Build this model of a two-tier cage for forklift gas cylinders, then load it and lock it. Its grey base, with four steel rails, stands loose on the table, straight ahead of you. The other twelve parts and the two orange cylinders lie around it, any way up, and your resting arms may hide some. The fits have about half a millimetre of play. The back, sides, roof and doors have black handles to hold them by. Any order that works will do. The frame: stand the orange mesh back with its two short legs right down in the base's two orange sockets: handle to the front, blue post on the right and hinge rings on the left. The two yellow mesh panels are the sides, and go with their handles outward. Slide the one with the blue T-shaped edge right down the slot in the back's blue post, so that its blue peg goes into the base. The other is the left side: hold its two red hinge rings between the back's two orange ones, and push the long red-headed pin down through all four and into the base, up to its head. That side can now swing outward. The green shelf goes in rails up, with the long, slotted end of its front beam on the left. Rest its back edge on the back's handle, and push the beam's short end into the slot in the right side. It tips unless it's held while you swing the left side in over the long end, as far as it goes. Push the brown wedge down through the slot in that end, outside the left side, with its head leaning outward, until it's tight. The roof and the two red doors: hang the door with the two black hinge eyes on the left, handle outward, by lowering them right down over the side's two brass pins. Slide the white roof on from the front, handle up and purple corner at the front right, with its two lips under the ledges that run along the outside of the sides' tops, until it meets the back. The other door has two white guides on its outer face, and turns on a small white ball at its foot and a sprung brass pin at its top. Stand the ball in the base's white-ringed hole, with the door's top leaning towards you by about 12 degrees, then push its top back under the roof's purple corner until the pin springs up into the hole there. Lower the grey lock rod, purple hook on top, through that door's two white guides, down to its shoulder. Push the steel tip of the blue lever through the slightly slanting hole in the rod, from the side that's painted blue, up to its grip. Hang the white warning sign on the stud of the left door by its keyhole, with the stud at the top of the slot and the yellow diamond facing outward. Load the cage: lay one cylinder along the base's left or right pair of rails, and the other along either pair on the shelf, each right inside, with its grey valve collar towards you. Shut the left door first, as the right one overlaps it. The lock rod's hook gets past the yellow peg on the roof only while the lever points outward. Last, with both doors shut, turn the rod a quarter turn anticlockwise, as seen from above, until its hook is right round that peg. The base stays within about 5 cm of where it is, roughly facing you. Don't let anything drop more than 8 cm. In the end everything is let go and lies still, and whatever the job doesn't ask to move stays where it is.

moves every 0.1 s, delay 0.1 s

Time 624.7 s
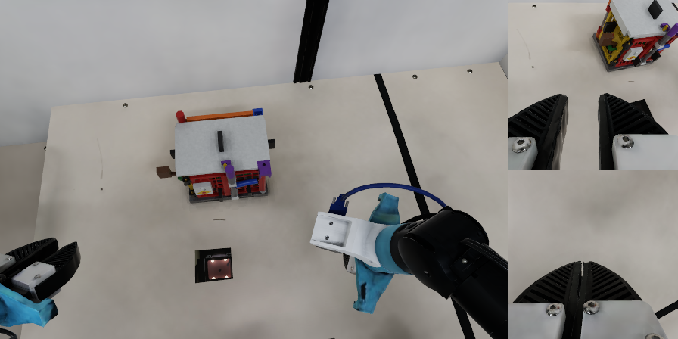C565 R536647281489598517534487593000 L430622279535563570593474476024

R497493490494517518500
R495490493495517518500
R494489495496516519500
R494487497498516519500
R493485499499516520500
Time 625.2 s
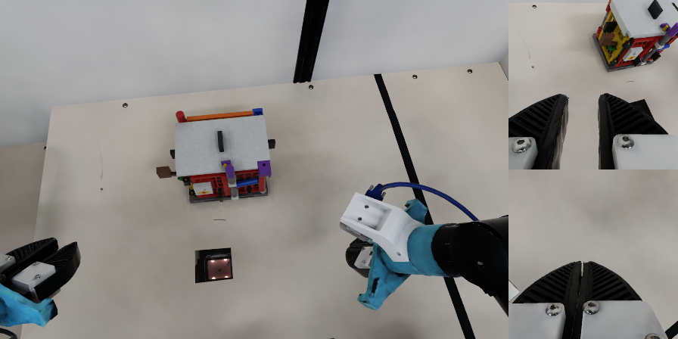C565 R536643281470594518558503582000 L430622279535563570593474476024

R493482502500516520500
R493481505501515520500
R495479507503515519500
R496477508505515519500
R497475510506515519500
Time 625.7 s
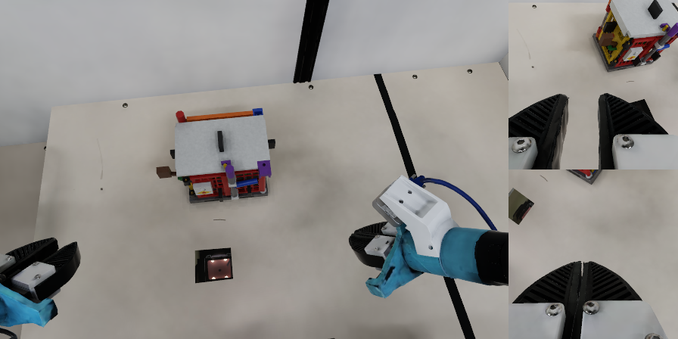C565 R536634285453583531573517566000 L430622279535563570593474476024

R498473511507515519500
R500472512508514518500
R501472512508513517500
R500478509507510514500
R499483506505507511500
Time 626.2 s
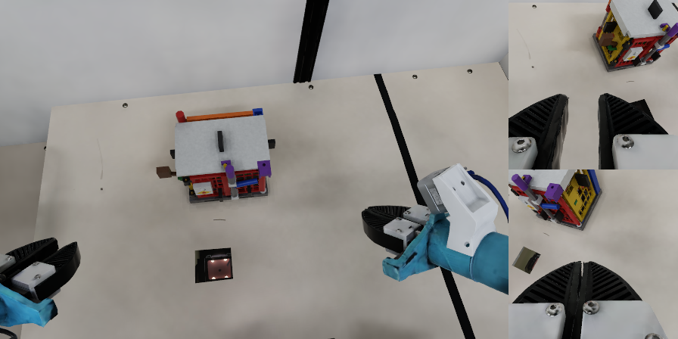C565 R538623291446566552582528550000 L430622279535563570593474476024

R497491502503503507500
R496495499501501504500
R495498497
R495499497
R495500497
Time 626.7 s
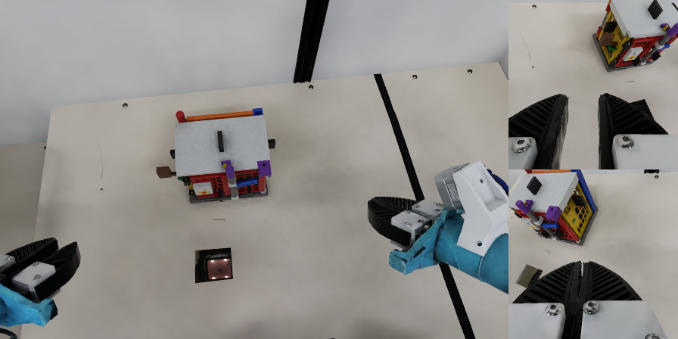C565 R539620293445561557583530547000 L430622279535563570593474476024

R495500497
R496500497
R497500498
R498500499
hold
hold
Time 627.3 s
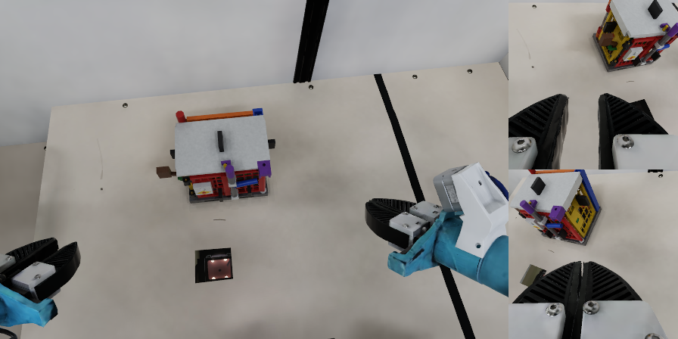C565 R538620293444560557582532547000 L430622279535563570593474476024

hold
R500500500500500500540 L500500500500500500540
R500500500500500500540 L500500500500500500540
R500500500500500500540 L500500500500500500540
R500500500500500500540 L500500500500500500540
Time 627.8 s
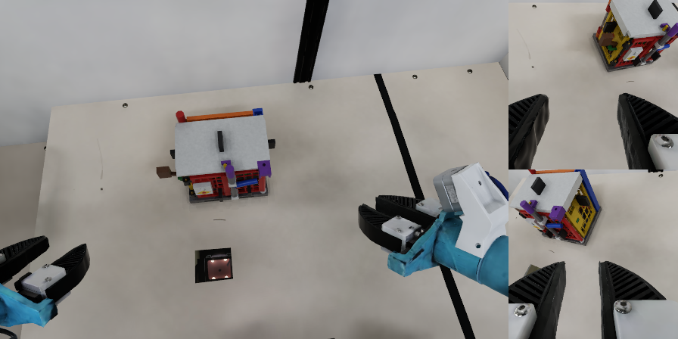C565 R538620292444560557582532547035 L430622279535563570593474476063

R500500500500500500540 L500500500500500500528
R500500500500500500540 L500500500500500500512
R500500500500500500525
R500500500500500500512
hold
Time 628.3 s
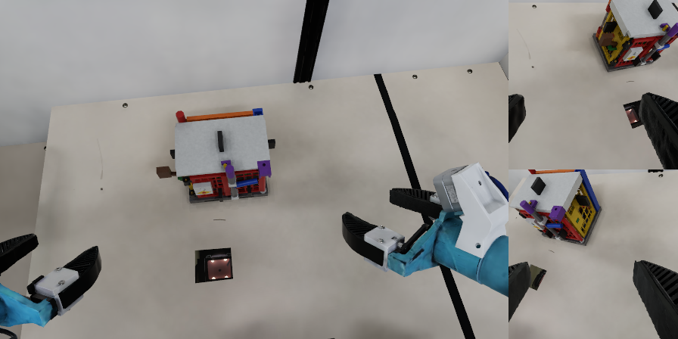C565 R538620292444560557582532547094 L430622279535563570593474476096

hold
hold
hold
hold
hold
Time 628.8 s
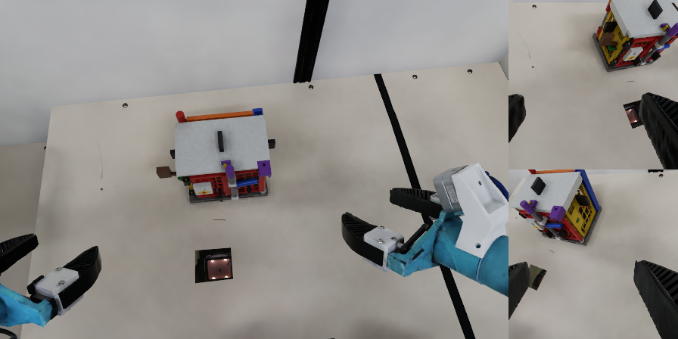C565 R538620292444560557582532547095 L430622279535563570593474476096

hold
hold
hold
hold
hold
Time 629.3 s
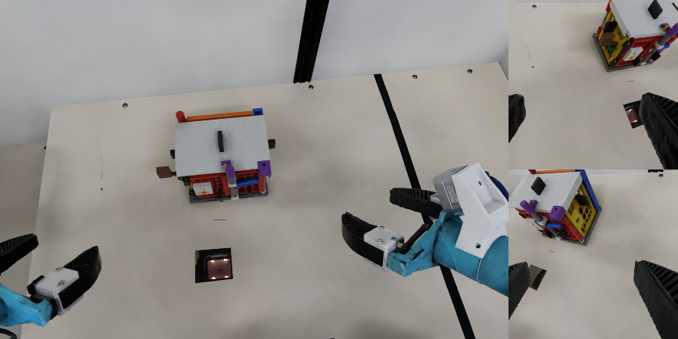C565 R538620292444560557582532547095 L430622279535563570593474476096

hold
hold
hold
hold
hold
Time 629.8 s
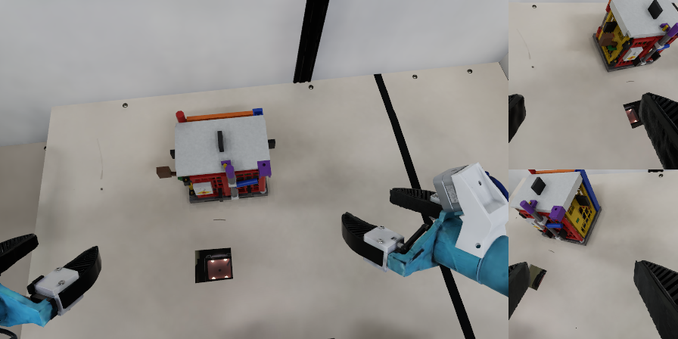C565 R538620292444560557582532547095 L430622279535563570593474476096

done
